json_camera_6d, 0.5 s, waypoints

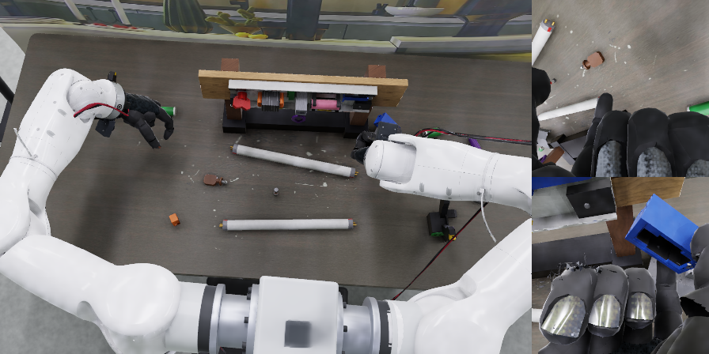R 299 -107 1168, 66 -56 49, 49 -17 -85, 21, tips 7 -139 202, 6 -166 193, 2 -128 109, 15 -127 98, 24 -125 89. L -262 -85 1162, 40 86 32, 22 -43 88, 49, tips -27 128 196, -17 186 192, -18 123 105, -6 123 92, 0 126 80. Camera 1253, 1 -34 -94
{"right": {"position": [0.299, -0.107, 1.168], "rotation": [-0.568, -0.807, -0.162, 0.491, -0.173, -0.854], "gripper": 0.021, "thumb": [0.007, -0.139, 0.202], "index": [0.006, -0.166, 0.193], "middle": [0.002, -0.128, 0.109], "ring": [0.015, -0.127, 0.098], "little": [0.024, -0.125, 0.089]}, "left": {"position": [-0.262, -0.085, 1.162], "rotation": [-0.890, 0.283, 0.358, 0.217, -0.428, 0.877], "gripper": 0.049, "thumb": [-0.027, 0.128, 0.196], "index": [-0.017, 0.186, 0.192], "middle": [-0.018, 0.123, 0.105], "ring": [-0.006, 0.123, 0.092], "little": [0.000, 0.126, 0.080]}}

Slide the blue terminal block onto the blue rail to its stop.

{"right": {"position": [0.292, -0.134, 1.143], "rotation": [-0.913, -0.407, 0.026, 0.121, -0.330, -0.936], "gripper": 0.000, "thumb": [0.006, -0.139, 0.202], "index": [0.006, -0.166, 0.193], "middle": [0.002, -0.128, 0.109], "ring": [0.015, -0.127, 0.098], "little": [0.024, -0.125, 0.089]}, "left": {"position": [-0.262, -0.085, 1.162], "rotation": [-0.890, 0.283, 0.359, 0.217, -0.429, 0.877], "gripper": 0.050, "thumb": [-0.027, 0.128, 0.196], "index": [-0.016, 0.185, 0.192], "middle": [-0.018, 0.123, 0.105], "ring": [-0.006, 0.123, 0.093], "little": [0.000, 0.126, 0.080]}}
